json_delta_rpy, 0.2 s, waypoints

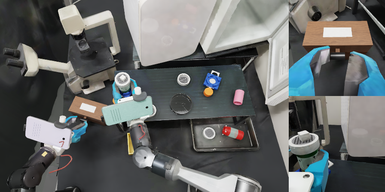R 389 20 266, 96 18 -19, 18 -98 -1, 44. L 293 229 124, 73 -27 -63, -35 -94 -1, 34. Camera 57 -44 910, 40 -2 -92, -5 -100 0

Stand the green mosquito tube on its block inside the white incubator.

{"right": {"position": {"x": 7.8, "y": -39.4, "z": -5.5}, "rotation": {"roll": -0.4, "pitch": 0.4, "yaw": -1.5}, "grip": 0.00}, "left": {"position": {"x": -0.1, "y": 0.0, "z": 0.0}, "grip": 0.28}}
